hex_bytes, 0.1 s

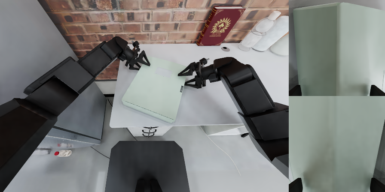R 199 381 321, -71 66 23, 61 75 -25, 66. L 2 381 412, 76 65 -9, 61 -75 -25, 66. Base. Camera 422, 0 86 50, 100 0 0

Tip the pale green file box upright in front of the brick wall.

8037F68077F67FF8157DB7FF8098078008008007D7800800800
